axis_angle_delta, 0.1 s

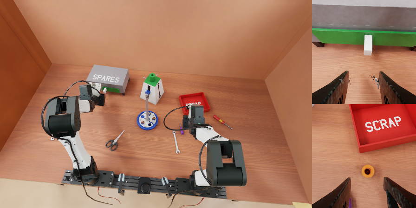R 343 -218 74, 63 3 -78, 6 -100 0, 45. L 460 325 59, 75 -3 -66, -5 -100 0, 41. Camera -132 -47 920, 55 3 -83, 9 -100 2

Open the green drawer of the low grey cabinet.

right position: 0.0 0.0 0.0; gripper: 4.6
left position: 0.0 -0.1 -0.2; rotation: -0.25 0.43 -0.87 0.7; gripper: 4.0
